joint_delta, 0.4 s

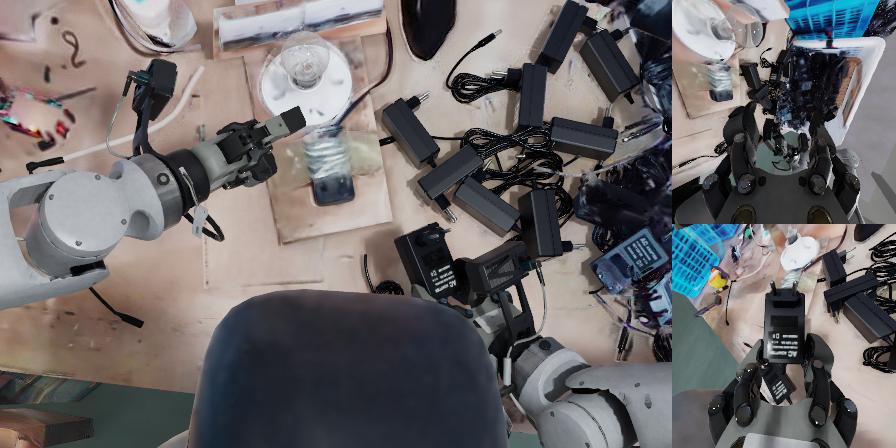R joints 14 -33 -71 -131 11 15 -39, 283 -101 124, 58 67 -47, 51 -74 -44, 53. L joints -16 -25 34 -128 -76 3 12, 407 84 255, 56 -67 -48, 24 -42 87, 68. Camera 142 0 1280, 17 2 -99, 10 -100 0

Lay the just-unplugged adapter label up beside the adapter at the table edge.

R521560377471353601481459 L454475478483465584510501
